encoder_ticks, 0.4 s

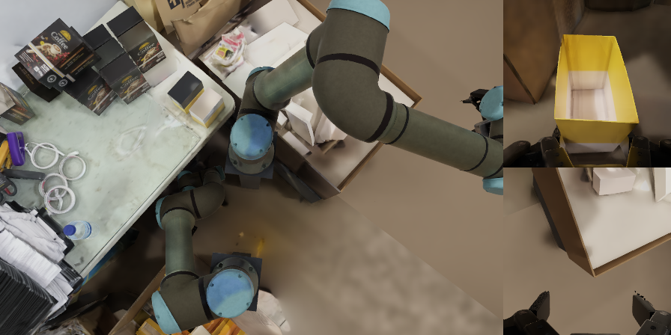R joints -97 -68 84 -96 -71 -40, -613 -359 186, 13 -35 -93, 51 -78 36, 88. L joints 24 47 20 56 65 -146, 315 113 -655, 19 63 -75, 96 -28 0, 59. Camera -33 43 1172, 2 -17 -99, -99 -13 0
944,1274,3001,951,1237,1591,88,2318,2586,2277,2683,2785,384,59

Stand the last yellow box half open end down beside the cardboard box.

944,1274,3001,951,1237,1591,88,2318,2585,2282,2680,2785,384,59
